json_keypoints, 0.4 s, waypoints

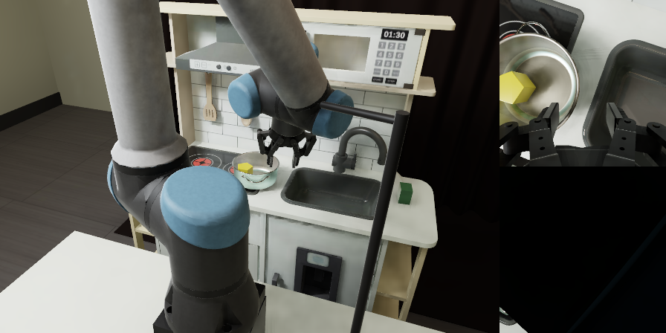R 413 4 75, 24 14 -96, 35 -94 -5, 48. Camera -379 -203 520, 82 30 -49, 35 -94 1
{"arm": {"points": [383.6, -12.4, 190.4, 400.9, 35.8, 76.7, 424.6, -27.6, 73.6]}}

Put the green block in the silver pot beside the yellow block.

{"arm": {"points": [386.3, -159.9, 190.2, 399.3, -111.5, 76.0, 409.4, -178.0, 69.0]}}
